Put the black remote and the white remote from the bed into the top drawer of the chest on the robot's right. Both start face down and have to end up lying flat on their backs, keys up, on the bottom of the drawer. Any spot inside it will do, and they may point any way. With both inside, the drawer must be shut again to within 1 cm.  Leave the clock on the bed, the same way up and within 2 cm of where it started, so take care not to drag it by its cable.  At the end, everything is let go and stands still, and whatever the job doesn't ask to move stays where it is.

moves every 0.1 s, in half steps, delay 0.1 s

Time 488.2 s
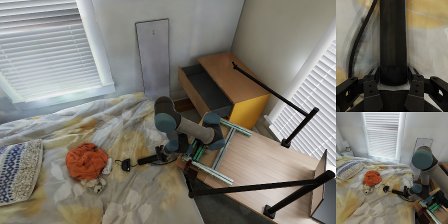C549 R490851434468593520473471592046

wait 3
R500496500
R498492503
R497488508
R497484512
R496482514
R495476518498502499490
R494472520496502500490
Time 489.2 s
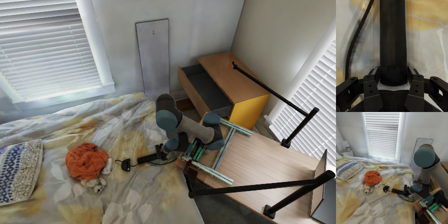C549 R490848436468593520473471592046

R493464526492504497490
R492460528489506498490
R486452534483510496490
R485448535479510496490
R480450535479512496490
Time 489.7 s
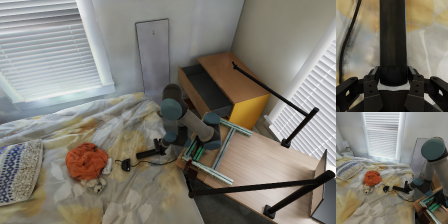C549 R488840442471595514477479595046

R481454530481512497490
R482466521485510498490
R485472516488506497490
R490486508494502498490
R494492506
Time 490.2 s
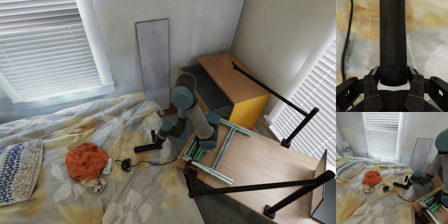C549 R484832448475597503483492598046

hold
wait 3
R505492522498506492490
R511484542497512486490
R521468579494524472490
R527460600493530467490
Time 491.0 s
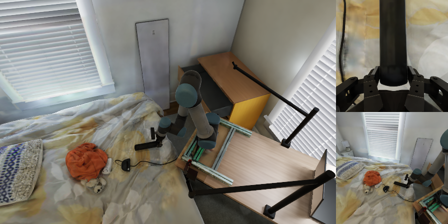C549 R485830453481598502488495599046

R533448627492536457490
R536444637491538454490
R544440644489540450490
R549442643488540452490
R567446637487538454490
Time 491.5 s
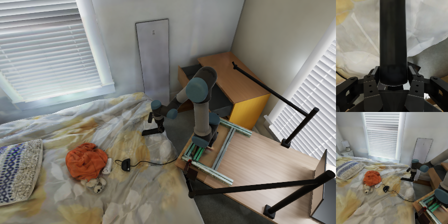C549 R494818481515599495516503599046

R576448634486536455490
R594454624484534459490
R600460618483532463490
R616466605480528468490
R621468601479526470490
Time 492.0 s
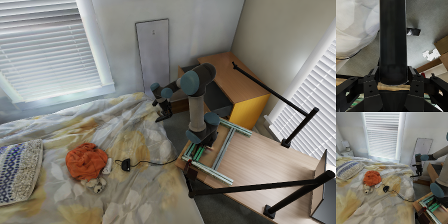C549 R513807509542587475543505590046

R629472592478522474490
R633476589480522475490
R636478584478520479490
R636476584478520479490
R634476583478520479490
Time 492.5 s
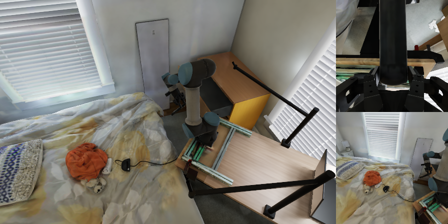C549 R542801529551572453560509580046

R634476583479520477490
R633476585477522476490
R636476584476522478490
R635476586476522478490
R634476583478520479490
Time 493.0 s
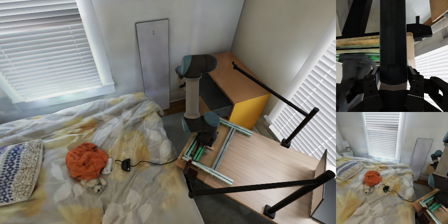C549 R573795548552554434574510567046

R633476585479520477490
R634478583478520479490
R633480585478520479490
R633482582478520479490
R623504578478520479490
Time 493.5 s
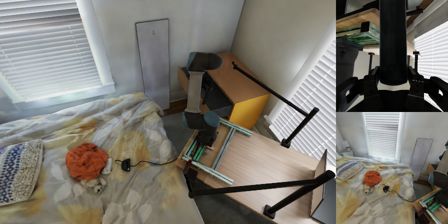C549 R603789567547533418585507552046

R616528574478520479490
R588568556482516484490
R564594541484512488490
R530612519487508494490
R517614513490506496490
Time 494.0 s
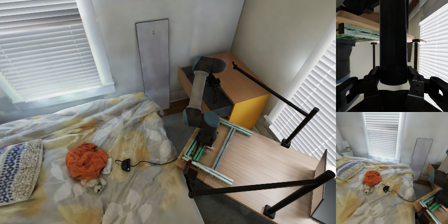C549 R623799581539515409592502540046

R505614503492504497490
R505616503492504497490
R502616501492504497490
R502616501494504498490
R500614504495504497490
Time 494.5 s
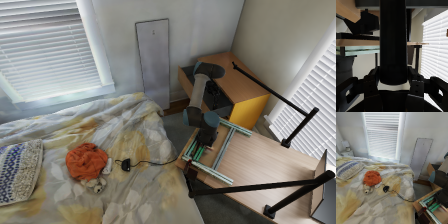C549 R625824582536509407593502537046

R500612507495504497490
R491586525
R485560542499502502490
R476534560505500503490
R474528564508500505490
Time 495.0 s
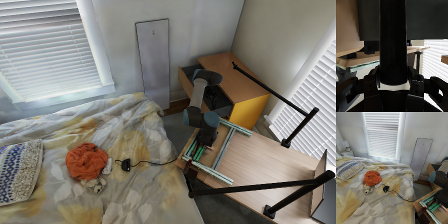C549 R624843588534507406594501534046

R469522571516500505490
R467522574521500508490
R464526579530500512490
R465530582536500514490
R464540583544500516490
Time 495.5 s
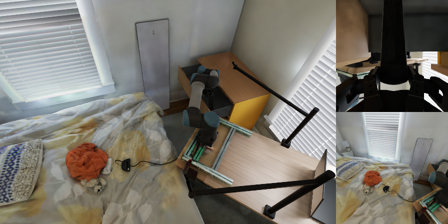C549 R617847605533525409594502534047

R464544586546500517490
R465552582549500519490
R467558581549500519490
R470568569544500516490
R473576561539500513490
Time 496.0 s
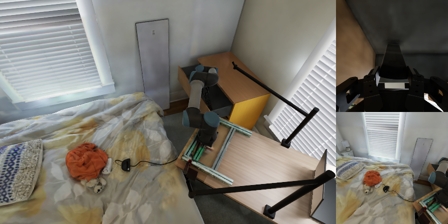C549 R610859623526560424594502534046

R481586533522500507490
R489592514510500504490
R496582500
R497572493
R498558489
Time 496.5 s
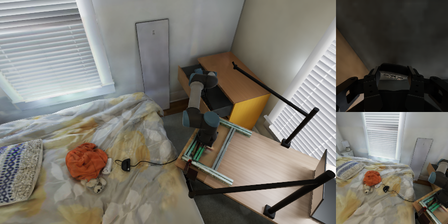C549 R608876629523571433594502534046

R499550490
R499532494
R500518496
R499510497
R499508494
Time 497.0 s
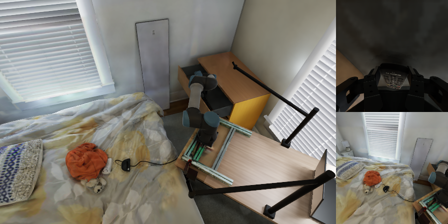C549 R608883629523571433594502534046

R499506497
R499506494
hold
hold
hold
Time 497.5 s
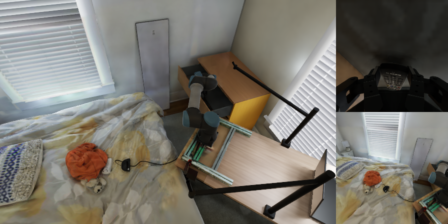C549 R608884628523571433594502534046

hold
R500500500500500500514
R500500500500500500511
R500498500500500500511
R500498500500500500506
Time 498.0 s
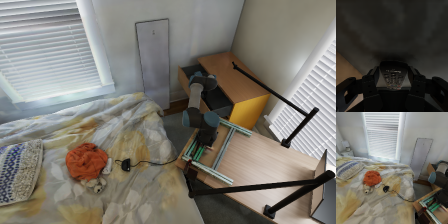C549 R608884628523571433594502534054

R500476500
R499452502
R500416500510500504500
R501396498520500506500
R502366489539500513500
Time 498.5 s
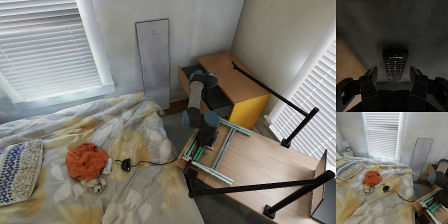C549 R607875627522573435594502534057

R505350489552500519500
R504340483559500523500
R502338485560500521500
R474352467554498520500
R446370447548494518500
